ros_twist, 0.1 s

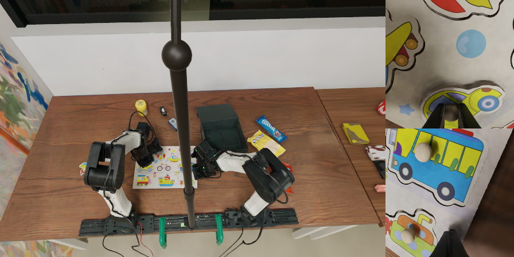R 206 -37 20, 10 42 -90, 29 -88 -38, 0. L 273 203 25, 0 1 -100, -80 -60 -1, 12. Camera -199 1 997, 56 -3 -82, -5 -100 0

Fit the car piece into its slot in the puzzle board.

right_twist: {linear: {x: 0.000, y: 0.000, z: 0.000}, angular: {x: 0.00, y: 0.00, z: -0.03}}
right_gripper: {position: 0.000}
left_twist: {linear: {x: -0.014, y: 0.003, z: -0.015}, angular: {x: 0.00, y: 0.00, z: 0.00}}
left_gripper: {position: 0.000}
